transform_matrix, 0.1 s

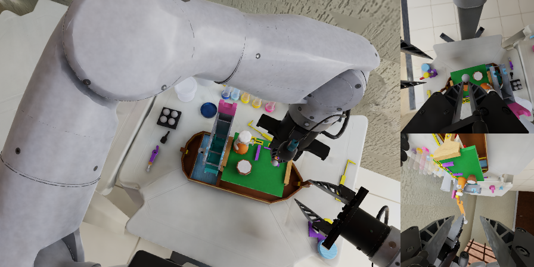R 284 -162 305, 36 89 -29, -93 33 -15, 49. L 334 -83 318, -26 5 -97, 18 98 0, 8. Camera 100 12 897, 37 13 -92, 34 -94 0
right matrix: 0.037 -0.931 0.362 0.284 -0.324 0.331 0.886 -0.162 -0.945 -0.150 -0.289 0.305; gripper: 0.049
left matrix: -0.949 0.182 -0.256 0.334 0.175 0.983 0.048 -0.083 0.261 0.000 -0.965 0.318; gripper: 0.008

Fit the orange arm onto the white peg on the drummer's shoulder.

right matrix: -0.071 -0.926 0.371 0.282 -0.308 0.374 0.875 -0.170 -0.949 -0.051 -0.311 0.306; gripper: 0.082
left matrix: -0.960 0.102 -0.259 0.363 0.098 0.995 0.028 -0.066 0.261 0.001 -0.965 0.308; gripper: 0.000
